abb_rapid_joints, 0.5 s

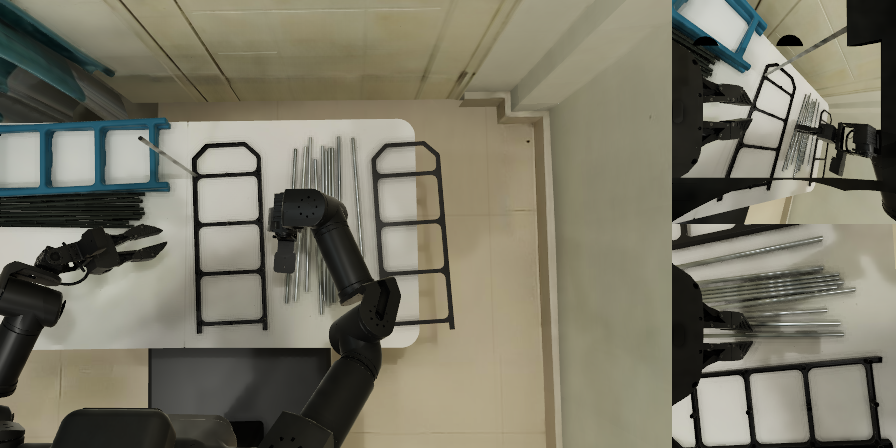R joints -44 -30 52 -60 60 -61 68, 438 -187 23, 1 1 -100, 7 100 1, 19. L joints 1 40 -14 -117 1 39 -55, 397 123 130, 27 -65 -71, -92 -38 0, 26. Camera 319 -307 1434, 9 0 -100, -1 -100 0
T_ROB_R: MoveAbsJ [-44.4,-29.9,51.7,-60.3,59.6,-61.2,68.2], vmax, fine, tool0;
T_ROB_R: g_MoveTo 19.0;
T_ROB_L: MoveAbsJ [0.9,39.7,-14.4,-116.9,1.4,39.2,-54.6], vmax, fine, tool0;
T_ROB_L: g_MoveTo 26.3;

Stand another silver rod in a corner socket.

T_ROB_R: MoveAbsJ [-44.7,-29.0,52.6,-58.3,62.0,-61.1,65.5], vmax, fine, tool0;
T_ROB_R: g_MoveTo 18.4;
T_ROB_L: g_MoveTo 27.3;
